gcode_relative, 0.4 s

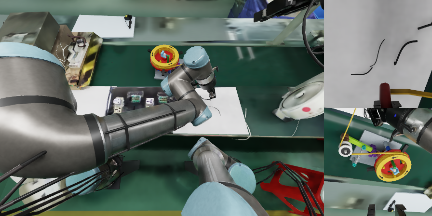R 451 -282 532, 53 40 -75, -40 89 20, 26. L 402 -270 182, 5 -53 -85, 100 10 0, 15. Camera 76 1 753, 38 0 -93, 1 -100 0

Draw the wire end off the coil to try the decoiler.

T1 G91 G1 X0.0 Y0.0 Z0.0 A0.0 B0.0 C0.0 S25.9
T2 G91 G1 X-2.3 Y0.3 Z-0.8 A0.0 B0.0 C0.0 S0.0
